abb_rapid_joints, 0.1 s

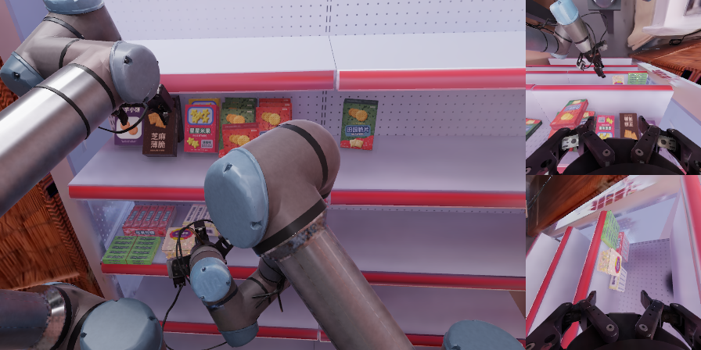R joints 144 -43 118 -221 -118 108, 389 259 -167, 82 30 -48, 46 16 88, 88. L joints 71 -126 113 -104 -82 -15, 377 332 206, 48 -1 -88, 2 100 -1, 87. Camera -344 -3 540, 83 10 -54, 9 -99 -4
T_ROB_R: MoveAbsJ [143.8,-43.2,117.7,-221.2,-118.4,108.5], vmax, fine, tool0;
T_ROB_R: g_MoveTo 87.6;
T_ROB_L: MoveAbsJ [71.2,-126.3,113.0,-103.6,-81.7,-15.5], vmax, fine, tool0;
T_ROB_L: g_MoveTo 87.4;

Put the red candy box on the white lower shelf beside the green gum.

Stop;
